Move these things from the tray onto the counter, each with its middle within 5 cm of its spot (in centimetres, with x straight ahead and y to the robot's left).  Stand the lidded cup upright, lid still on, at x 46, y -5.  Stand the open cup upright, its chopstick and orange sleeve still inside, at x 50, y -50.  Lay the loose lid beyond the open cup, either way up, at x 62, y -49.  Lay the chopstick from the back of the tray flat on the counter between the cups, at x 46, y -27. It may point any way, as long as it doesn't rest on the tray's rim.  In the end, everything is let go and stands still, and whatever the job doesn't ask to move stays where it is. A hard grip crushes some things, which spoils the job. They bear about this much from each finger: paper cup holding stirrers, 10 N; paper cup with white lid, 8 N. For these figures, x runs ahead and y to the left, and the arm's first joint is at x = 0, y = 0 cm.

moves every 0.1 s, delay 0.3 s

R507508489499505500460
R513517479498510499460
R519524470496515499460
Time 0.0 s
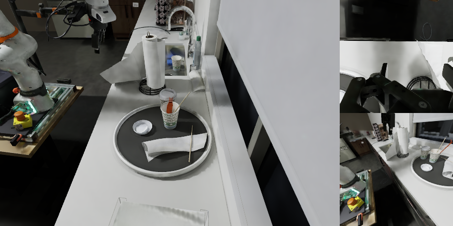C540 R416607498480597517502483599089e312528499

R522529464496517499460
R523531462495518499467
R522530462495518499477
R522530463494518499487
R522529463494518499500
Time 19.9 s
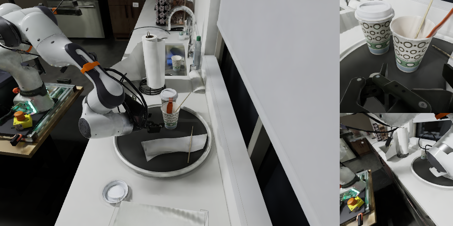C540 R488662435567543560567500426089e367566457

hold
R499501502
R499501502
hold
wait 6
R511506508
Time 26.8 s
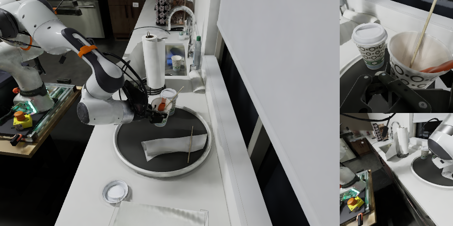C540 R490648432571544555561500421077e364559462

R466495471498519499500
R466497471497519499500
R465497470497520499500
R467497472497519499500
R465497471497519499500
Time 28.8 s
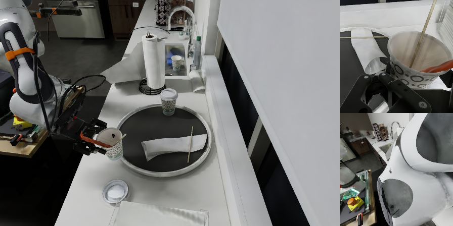C540 R446647381588543482478502402077e345542467

R466527466498514502500
R466528466498514503500
R472533471498512503500
R478535475498510503500
R485534480498508502500
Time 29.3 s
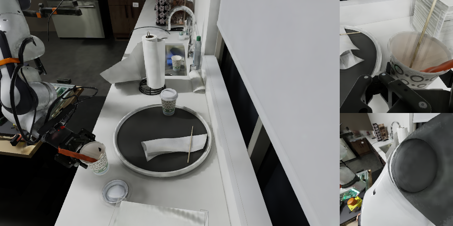C540 R434653369584542466461502408077e345544464

R489531483498506502500
R493523486498504501500
R496520489498503501500
R498517492498502500500
R499515494
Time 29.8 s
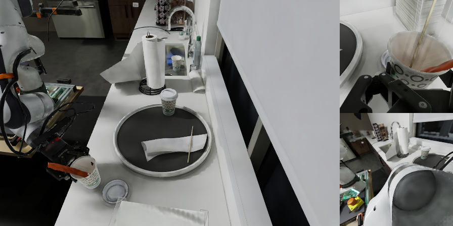C540 R427663363579544458452502412077e347547460

R498513495
R498512495497501501500
R498512495497502501500
R498511495497502501500
R498511495
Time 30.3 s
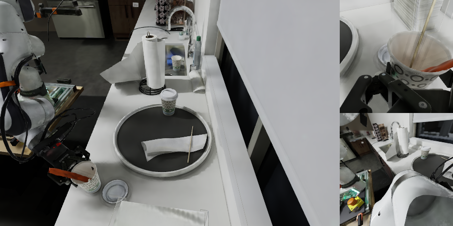C540 R426668362579544457451502413077e349550457

R498511496
R498509496
R498508496
R498506496498501501512
R498505495498501501512
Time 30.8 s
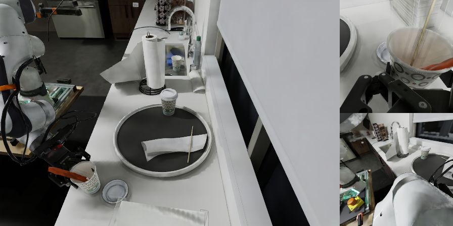C540 R426671361579544457451502413077e350552456

R498505496498501501509
R498505496
R498505497
R499504498
R500502499
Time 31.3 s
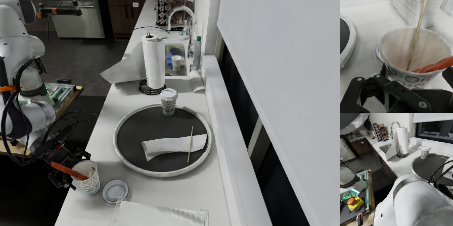C540 R426671361578544456451501413089e350552456

hold
hold
R501499501
hold
hold
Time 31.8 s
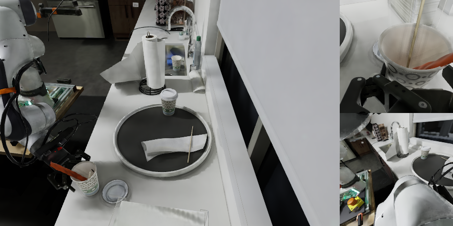C540 R425673360578544455450499413089e350553455

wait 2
R500499504
R500499507
R496499510
R491498513
R481497517
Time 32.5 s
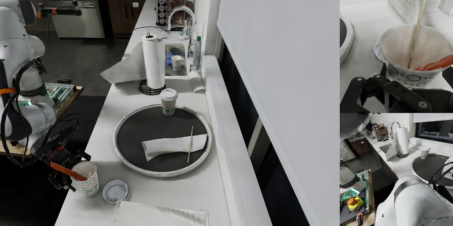C540 R426673360578544455450500413089e350553455

R474493521
R465487526
R459482530
R455479533
R463480529
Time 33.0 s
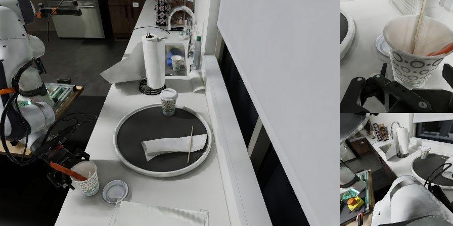C540 R422675363577545455450499413089e349551456

R476479538500494498500
R488479547500490498500
R494479554500487498500
R506481555500486498500
R516483554501486499500
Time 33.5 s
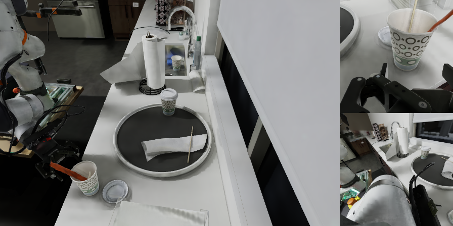C540 R411671371577545455450499413089e342545461

R525485553501485499500
R522488544501487499500
R523489542501487499500
R523490542502487499500
R526490545502486499500
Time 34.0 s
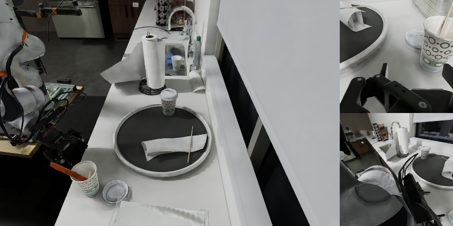C540 R416667387583544467464498407089e339540467

R521491538502489499500
R522490539503488500500
R523490541503487500500
R526489545503486500500
R521490537503489500500
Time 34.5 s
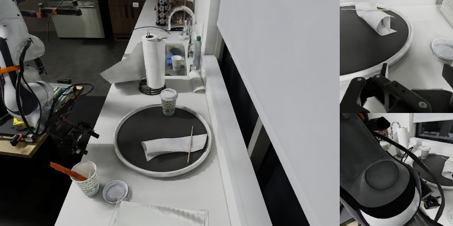C540 R426665399587544478477497403089e340539470

R522490538504489500500
R523490538504488500500
R526490541504487500500
R522491534503489500500
R523491535503489500500
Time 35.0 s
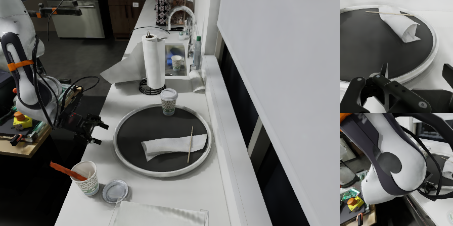C540 R434664410589544490490497401089e341538472

R524491536503488501500
R527491540504487501500
R522492533504489501500
R523493534504489501500
R524494535503488502500
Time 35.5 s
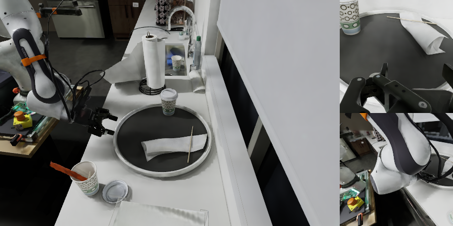C540 R445661423590543503506496400089e343538475

R528495538503487502500
R523497532504489502500
R524499532504489502500
R525501533503488503500
R528500537503487503500
